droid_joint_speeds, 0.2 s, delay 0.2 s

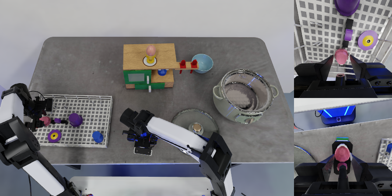R joints 56 116 94 -65 1 -117, 228 19 64, -1 1 -100, 14 99 1, 49. L joints 30 116 88 -60 1 113, 332 495 38, 0 0 -100, -99 -13 0, 54. Camera -4 8 915, 46 -1 -89, 0 -100 1

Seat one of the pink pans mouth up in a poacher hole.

[0.01, 0.00, 0.01, -0.03, -0.02, 0.00, 0.30, 0.00, -0.04, -0.05, 0.03, 0.01, 0.01, 0.84]
